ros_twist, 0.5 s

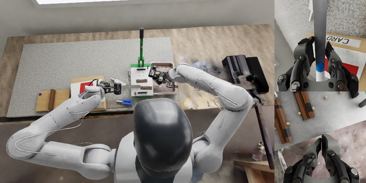R 488 -83 41, 20 58 -79, 94 -34 -1, 0. L 427 252 108, 55 -8 -83, -83 9 -56, 22. Camera 57 57 1015, 34 -1 -94, -6 -100 -1

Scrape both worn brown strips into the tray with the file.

right_twist: {linear: {x: 0.001, y: 0.000, z: 0.000}, angular: {x: 0.00, y: 0.00, z: 0.00}}
right_gripper: {position: 0.000}
left_twist: {linear: {x: -0.005, y: -0.137, z: 0.001}, angular: {x: 0.05, y: 0.00, z: 0.02}}
left_gripper: {position: 0.007}
